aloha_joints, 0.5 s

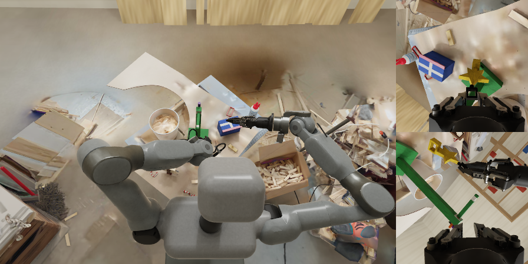R joints 91 14 -122 109 -54 37 34, 442 -101 362, 24 94 -25, -65 34 68, 23. L joints 79 78 -79 -129 -51 27 32, 382 13 251, 53 -11 -84, -49 77 -40, 22. Camera -119 35 1295, 47 0 -88, 0 -100 -1
[1.382, 1.362, -1.380, -2.247, -0.893, 0.472, 0.560, 0.24, 1.587, 0.244, -2.124, 1.901, -0.948, 0.648, 0.594, 0.25]

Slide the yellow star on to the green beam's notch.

[1.172, 1.401, -1.393, -2.333, -0.292, 0.173, 0.754, 0.00, 1.587, 0.244, -2.124, 1.901, -0.948, 0.648, 0.594, 0.26]
